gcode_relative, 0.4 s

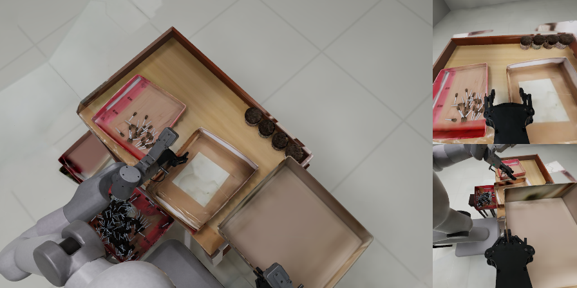R 277 -105 218, 3 77 -64, 100 -4 0, 3. L 379 337 82, 76 12 -64, 10 -99 -6, 70. Camera 173 -54 1351, 23 23 -95, 71 -70 0

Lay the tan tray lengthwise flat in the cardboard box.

T1 G91 G1 X0.0 Y0.0 Z0.0 A0.0 B0.0 C0.0 S0.0
T2 G91 G1 X0.1 Y-1.3 Z-16.2 A-0.2 B-0.2 C0.0 S38.4
